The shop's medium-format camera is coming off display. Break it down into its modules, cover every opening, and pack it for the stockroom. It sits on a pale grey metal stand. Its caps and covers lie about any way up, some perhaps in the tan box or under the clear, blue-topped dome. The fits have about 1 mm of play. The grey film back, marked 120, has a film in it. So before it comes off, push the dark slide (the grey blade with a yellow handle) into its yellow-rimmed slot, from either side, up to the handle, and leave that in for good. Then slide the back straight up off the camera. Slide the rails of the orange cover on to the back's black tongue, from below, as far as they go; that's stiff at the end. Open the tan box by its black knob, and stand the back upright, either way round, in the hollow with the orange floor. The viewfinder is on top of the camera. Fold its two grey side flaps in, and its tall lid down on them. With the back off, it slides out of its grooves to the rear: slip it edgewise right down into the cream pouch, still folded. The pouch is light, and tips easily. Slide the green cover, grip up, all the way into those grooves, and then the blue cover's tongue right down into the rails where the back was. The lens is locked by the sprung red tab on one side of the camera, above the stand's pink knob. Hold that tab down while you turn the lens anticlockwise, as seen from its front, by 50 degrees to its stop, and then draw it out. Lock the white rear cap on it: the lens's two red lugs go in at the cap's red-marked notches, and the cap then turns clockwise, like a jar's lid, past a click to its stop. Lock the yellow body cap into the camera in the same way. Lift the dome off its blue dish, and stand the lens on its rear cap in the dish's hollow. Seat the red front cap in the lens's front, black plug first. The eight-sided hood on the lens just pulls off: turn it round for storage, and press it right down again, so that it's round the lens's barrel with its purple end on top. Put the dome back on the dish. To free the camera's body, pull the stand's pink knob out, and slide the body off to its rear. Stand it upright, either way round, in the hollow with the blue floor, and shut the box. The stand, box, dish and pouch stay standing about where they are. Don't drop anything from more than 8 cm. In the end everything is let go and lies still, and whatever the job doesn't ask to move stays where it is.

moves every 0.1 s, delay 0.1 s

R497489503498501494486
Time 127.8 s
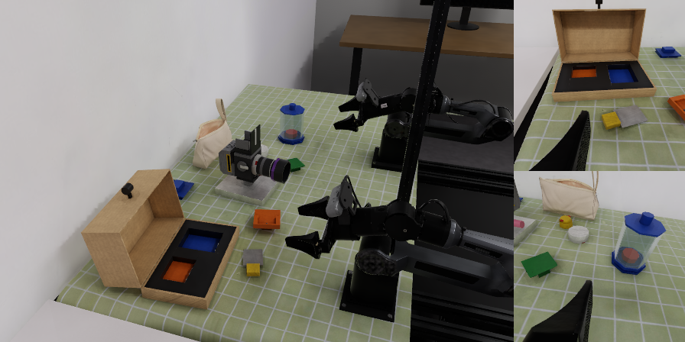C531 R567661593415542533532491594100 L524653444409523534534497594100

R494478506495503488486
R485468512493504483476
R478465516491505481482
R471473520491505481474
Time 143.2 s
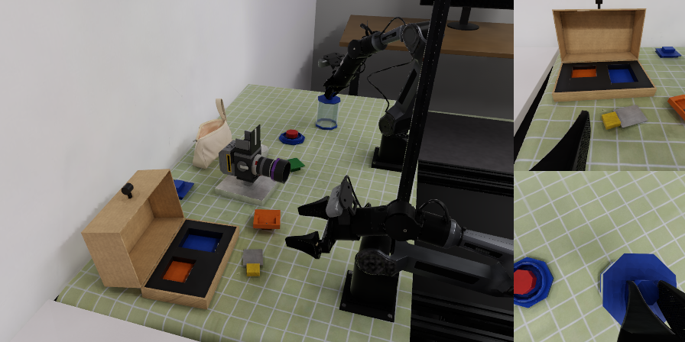C531 R571663641470586541580499560022 L524653444409523534534497594100

R502508496
R502508496
R502508496
R502508496
R502508496
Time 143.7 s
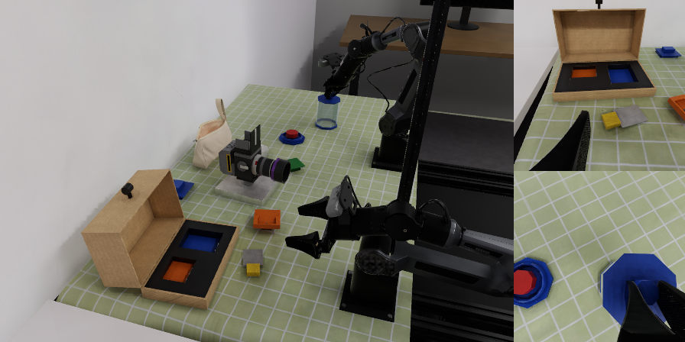C531 R571663641470586541580499560022 L524653444409523534534497594100

R500500500500500500490
hold
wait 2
R500501500500500500514
R500501500500500500512
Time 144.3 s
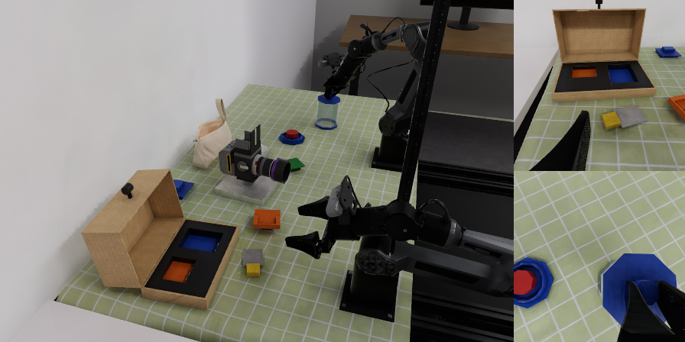C531 R571663641470586541580499560022 L524653444409523534534497594100

R500500500500500500510
R501501498
R501502498
R501502498
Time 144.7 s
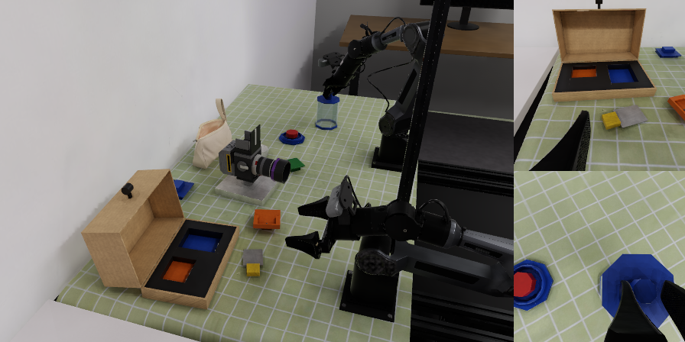C531 R570663642470586542580499560033 L524653444409523534534497594100

R505490492
R510479486
R497472482498494499500
R482469483498488499500
R468474484499483499494
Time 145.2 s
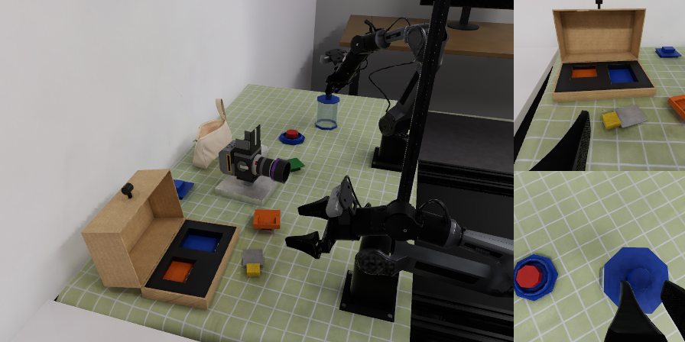C531 R572659639470586541579499561033 L524653444409523534534497594100

R460480483499480500494
R461487484498481499500
R461491483498481499495
R460492481498481499500
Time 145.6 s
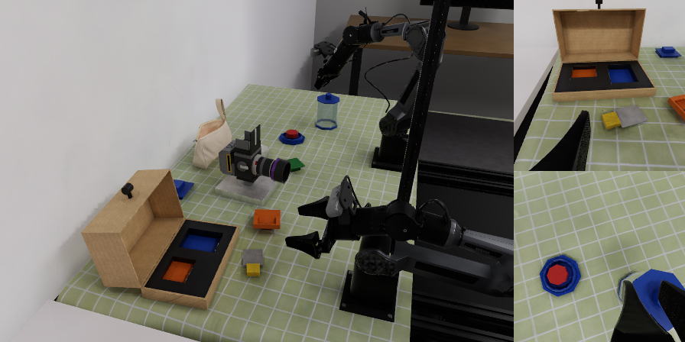C531 R560652636462586534567499574027 L524653444409523534534497594100

R462492481498482499500
R462492478498482499500
R462492476498481499500
R463492475499481500500
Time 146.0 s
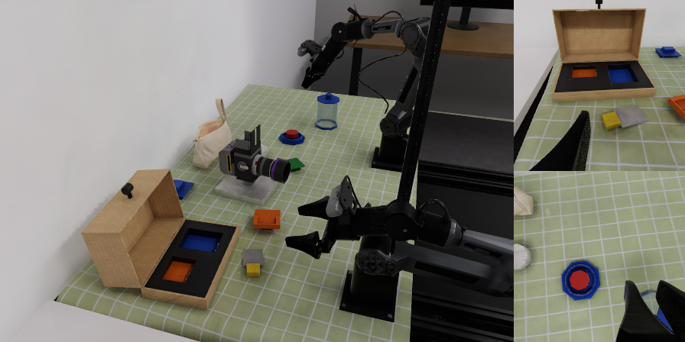C531 R545649632456586525550500587023 L524653444409523534534497594100

R464492472499481500493
R464492470499481500493
R465492470499482499500
R466493468498481499500
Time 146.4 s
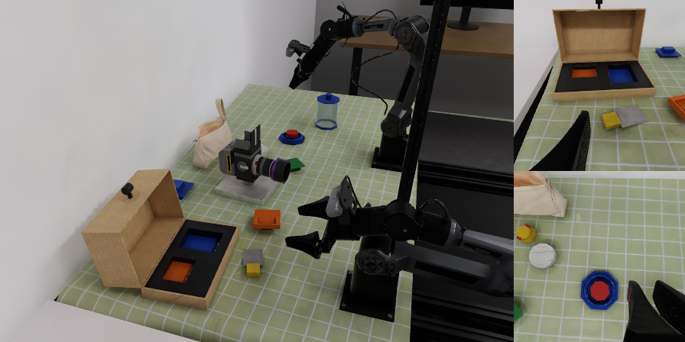C531 R534648626452586517534501594017 L524653444409523534534497594100

R467493466498481500500
R469493465499481500500
R470493463499481500493
R471493462499481500493
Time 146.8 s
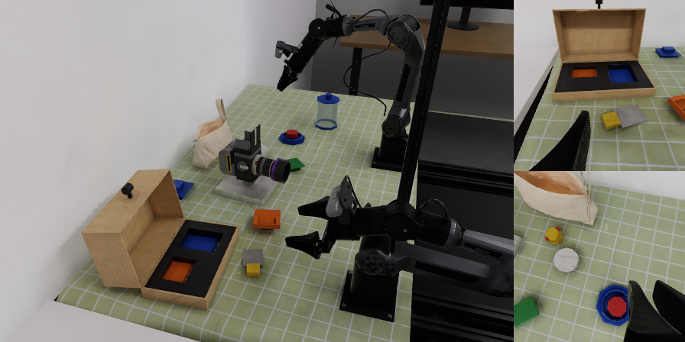C531 R520646616449586506513501599015 L524653444409523534534497594100

R472494461499481500500
R474494459499481500500
R475494457499481501500
R476494457498481501500
